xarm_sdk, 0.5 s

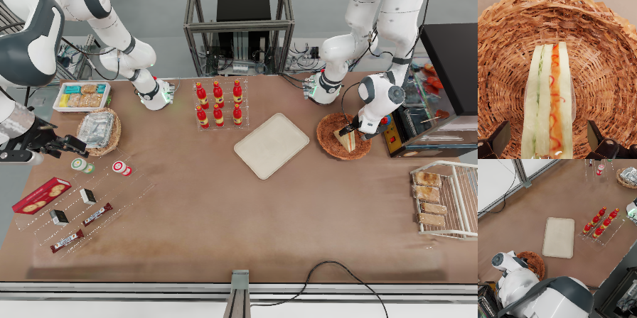R 305 56 95, -10 -4 -99, 45 -89 -1, 87. Camera 843 -492 1067, -37 -3 -93, 0 100 -3
arm.set_servo_cartesian([304.6, 56.2, 94.6, -179.6, 6.3, 26.7])
arm.set_gripper_position(845)

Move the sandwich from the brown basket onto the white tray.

arm.set_servo_cartesian([304.8, 55.5, 91.7, -180.1, 4.9, 26.2])
arm.set_gripper_position(460)
